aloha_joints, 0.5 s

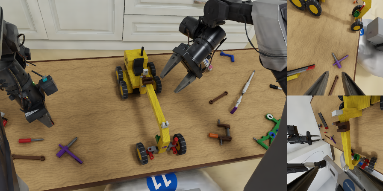R joints 26 139 -133 77 49 14, 331 -31 495, -48 72 -50, -14 -63 -77, 76. L joints 6 113 -72 42 -18 79, 297 311 418, -21 -29 -93, -92 -26 29, 28. Camera -39 181 992, 54 -20 -81, -19 -97 12
[0.110, 1.972, -1.248, 0.730, -0.311, 1.384, 0.30, 0.453, 2.434, -2.323, 1.348, 0.864, 0.237, 0.81]

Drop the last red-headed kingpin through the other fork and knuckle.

[0.369, 2.074, -1.238, 0.635, -0.468, 1.837, 0.31, 0.453, 2.434, -2.323, 1.348, 0.864, 0.237, 0.82]
